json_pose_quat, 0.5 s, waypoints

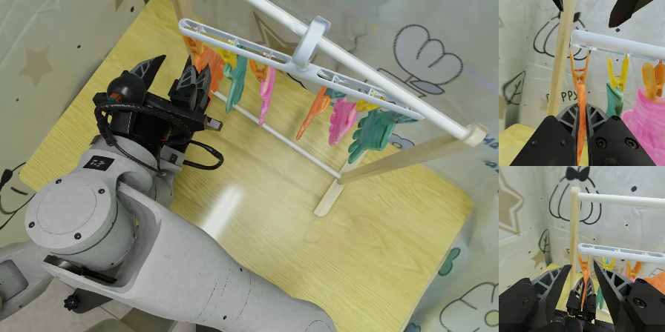R 481 164 358, 86 31 -41, 36 -93 6, 44. L 532 163 263, 98 18 3, 17 -97 18, 5. Camera 373 -38 800, 9 6 -99, 56 -83 0
{"right": {"position": [0.481, 0.164, 0.358], "rotation": [0.075, -0.822, -0.171, -0.538], "gripper": 0.044}, "left": {"position": [0.532, 0.163, 0.263], "rotation": [0.001, -0.686, -0.124, -0.717], "gripper": 0.005}}

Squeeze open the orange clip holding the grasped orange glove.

{"right": {"rotation": [0.075, -0.822, -0.170, -0.538]}, "left": {"position": [0.540, 0.166, 0.263], "rotation": [0.001, -0.687, -0.125, -0.716], "gripper": 0.000}}
